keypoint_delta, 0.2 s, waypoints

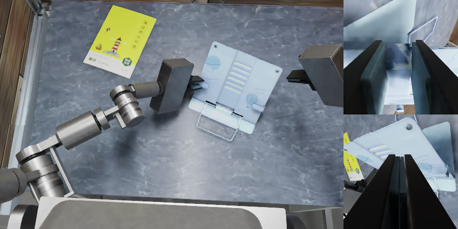R 316 743 362, -46 79 40, 60 61 -51, 0. L 77 896 415, 73 57 37, 28 -75 60, 16. Camera 957, 0 94 33, 100 0 0

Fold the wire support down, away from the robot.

R496503499500500500501500500 L504495510493522483501497500
